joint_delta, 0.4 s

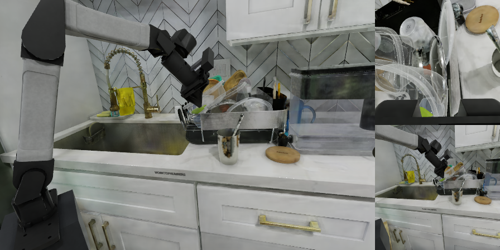R joints 2 109 96 -36 10 53, 502 25 407, 66 -15 -74, -64 -62 -45, 12. Camera 99 -477 543, 54 78 -32, 80 -59 -8

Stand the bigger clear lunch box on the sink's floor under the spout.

R516485614367505514488
